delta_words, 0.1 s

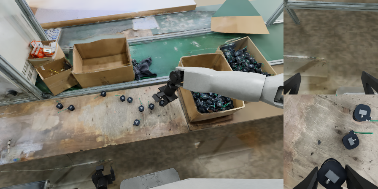R 114 739 382, -28 94 -20, -57 0 82, 38. L -255 1052 42, -15 72 68, 98 0 21, 89. Base. Head -12 58. Camera 837, -1 86 51, 100 1 0

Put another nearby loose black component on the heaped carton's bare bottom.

R up 15 away 4 tipaway 1 close 38 L right 0
